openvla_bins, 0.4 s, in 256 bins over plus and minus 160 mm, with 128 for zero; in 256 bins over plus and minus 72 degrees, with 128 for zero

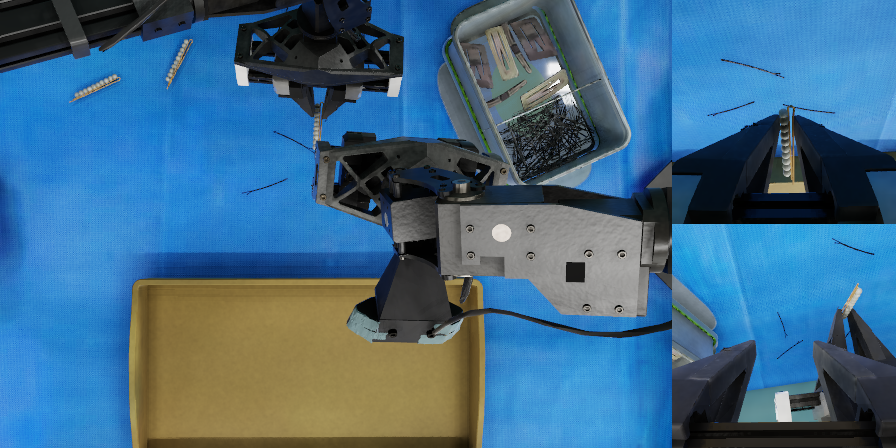R 48 -61 544, -13 -30 95, -99 -5 -15, 32. L -18 -124 615, -4 33 94, 100 7 2, 7. Camera 699, 2 0 -100

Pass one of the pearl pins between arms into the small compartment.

116 123 143 129 132 125 144 147 119 123 127 128 126 0
